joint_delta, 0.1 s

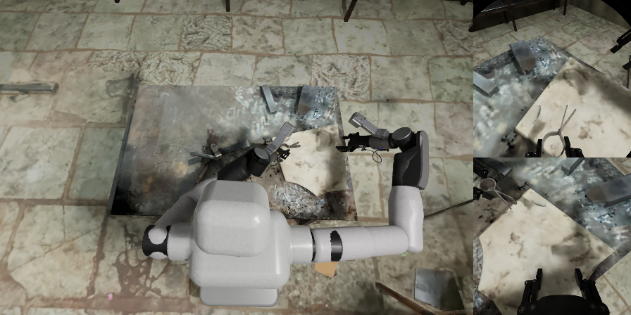R joints 19 75 -9 -77 20 25 79, 439 -437 165, 34 46 -82, 81 -59 0, 52. L joints -32 -3 55 -98 -65 63 50, 422 -186 130, 53 -49 -69, -67 -74 2, 36. Camera -44 -2 1134, 38 2 -92, 3 -100 -1

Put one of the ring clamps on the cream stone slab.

R500500500500500500500499 L441471571598489420483486
